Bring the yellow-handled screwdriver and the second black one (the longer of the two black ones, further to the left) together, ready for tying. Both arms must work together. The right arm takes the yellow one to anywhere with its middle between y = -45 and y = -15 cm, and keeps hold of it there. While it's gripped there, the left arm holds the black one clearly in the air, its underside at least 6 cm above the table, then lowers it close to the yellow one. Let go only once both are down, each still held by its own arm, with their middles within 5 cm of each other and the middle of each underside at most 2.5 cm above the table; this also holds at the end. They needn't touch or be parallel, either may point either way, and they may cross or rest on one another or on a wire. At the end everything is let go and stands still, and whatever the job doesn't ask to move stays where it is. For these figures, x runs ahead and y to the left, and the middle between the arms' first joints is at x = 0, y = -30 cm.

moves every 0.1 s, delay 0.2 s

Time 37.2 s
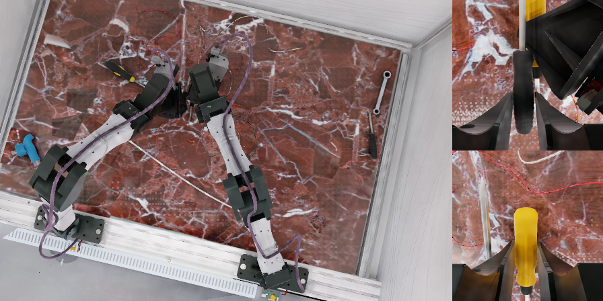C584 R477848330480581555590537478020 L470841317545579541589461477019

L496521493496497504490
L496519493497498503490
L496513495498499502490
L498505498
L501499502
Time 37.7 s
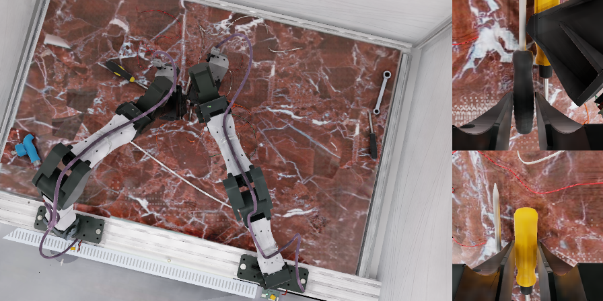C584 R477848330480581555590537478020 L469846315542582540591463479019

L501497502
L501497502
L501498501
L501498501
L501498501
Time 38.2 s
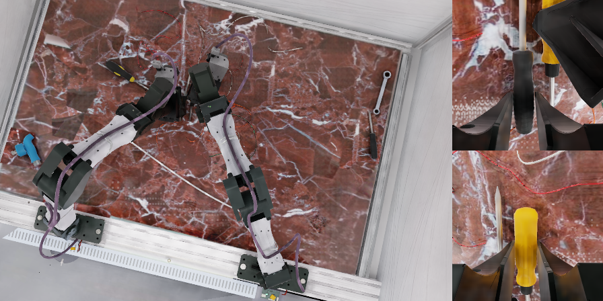C584 R478848330480581555590537478020 L469847315541582540591464480019

L500498501
L501498501
L501498501
L501498501
L501498501
L501498501
hold
L501498501
L501498501
hold
R500501500500500500519 L501498501500500500520
R500501500500500500519 L501498501500500500520
R499501501500500500518 L501498500500500500518
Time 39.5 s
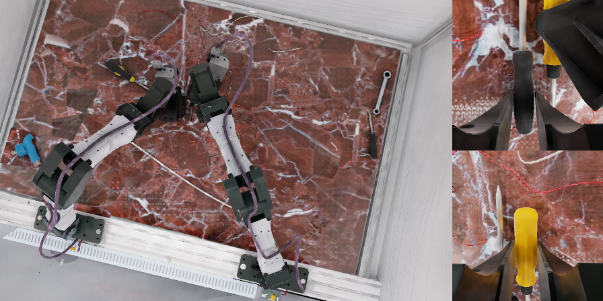C584 R478847330480581555590537478020 L469847315541582540591464480020

R500501500 L500499500
L499501498
L499501498
L499501498
R501494498 L497494497
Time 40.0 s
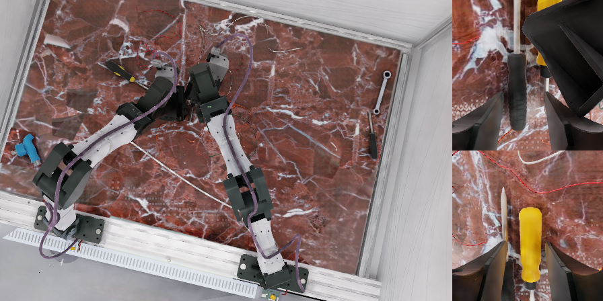C584 R478847330480581555590537478038 L469847315542581540591463480038

R502487496 L495487496
R507470490 L488470493
R513455483 L482452492
R523449477 L473438494
R530449475 L466435495503500498500
R529466477497499499500 L465451498
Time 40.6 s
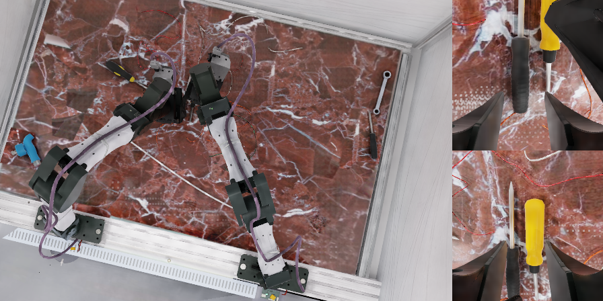C584 R479838328480580557590538478038 L467842312540583538592465480038

R525484479495499498500 L467470497
R514504483493498498500 L479487495498502501500
R505515485492497498500 L489495494498503501500
R500517487493497498500 L494496495499503500500
R499515490494497498500 L496494497
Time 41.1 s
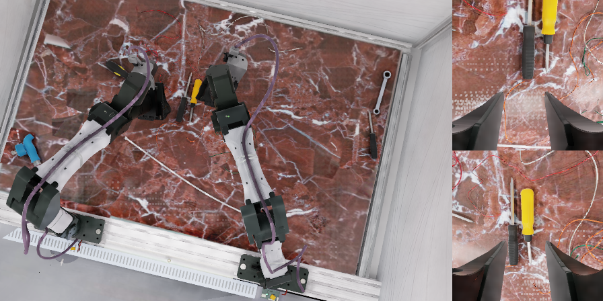C584 R489822324480578560589540478038 L457827312540582541592464482038

R499514491495498498500 L497493499
R499512492495498499500 L497493499
R499511494496498499500 L497493500
R499510495497499499500 L497494500
R499509497 L498497500
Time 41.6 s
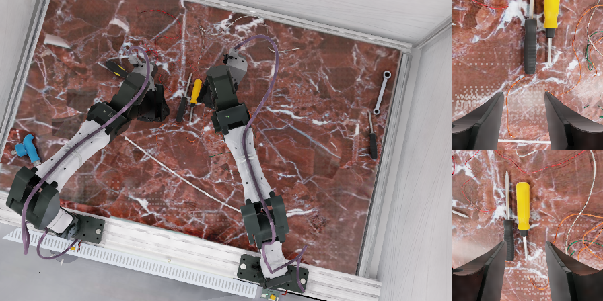C584 R489823323480579557590539478038 L457827312541582539591464480038

R499508498
R500506500 L500503499
R500505501 L499504499
R500505501 L499504499
R500505501 L499504499
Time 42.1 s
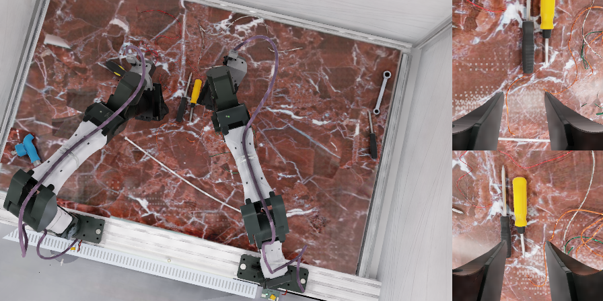C584 R489824321480580556590538478038 L456825312542581540591463479038

R500504501 L500504499
R500503501 L499504499
L500503499
L499503499
L499503499
L499503499
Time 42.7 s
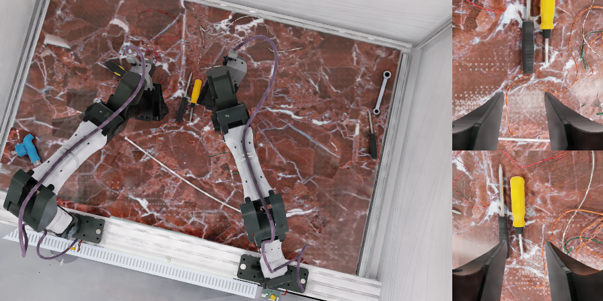C584 R489826321480581555590537477038 L456825312542581540591463479038

L500503499
L499503499
L500503499
L500503499
L500502500
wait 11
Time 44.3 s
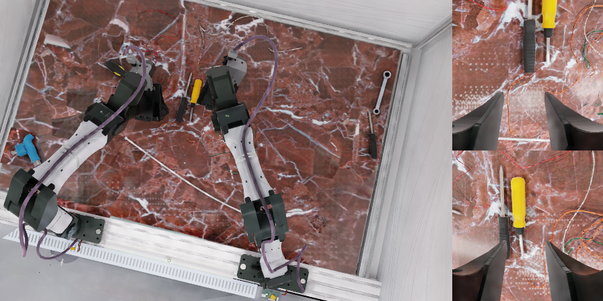C584 R489826322480581555590537477038 L456825312542582540591464479038

done
